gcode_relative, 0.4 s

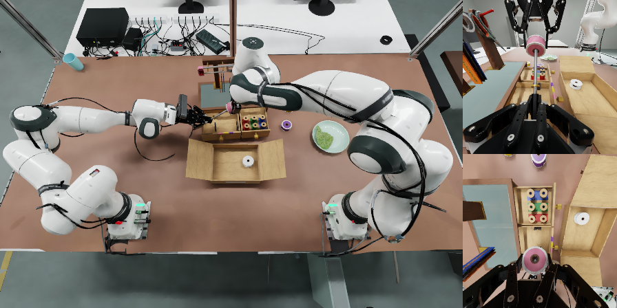R 445 10 221, -2 18 -98, -100 -8 0, 58. L 432 134 127, 7 -90 -43, -100 -7 0, 18. Camera -110 8 1027, 37 1 -93, 0 -100 -1

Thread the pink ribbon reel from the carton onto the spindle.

T1 G91 G1 X0.0 Y0.0 Z0.0 A-0.2 B0.0 C0.0 S17.6
T2 G91 G1 X0.5 Y-0.1 Z-0.9 A0.2 B-0.1 C0.1 S0.2
